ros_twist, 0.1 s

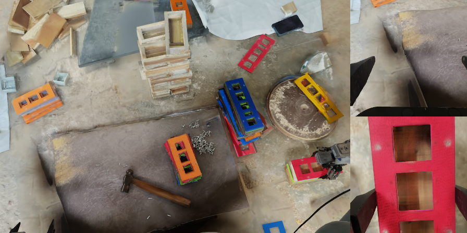R 250 -633 39, 3 20 -98, 99 -11 1, 83. L 301 369 213, 80 -13 -59, -17 -99 -1, 101. Camera 105 -19 1161, 41 -11 -91, -26 -96 0

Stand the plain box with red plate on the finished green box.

right_twist: {linear: {x: 0.009, y: 0.002, z: 0.001}, angular: {x: 0.01, y: -0.02, z: 0.00}}
right_gripper: {position: 0.042}
left_twist: {linear: {x: 0.000, y: 0.000, z: 0.000}, angular: {x: 0.00, y: 0.00, z: 0.00}}
left_gripper: {position: 0.101}
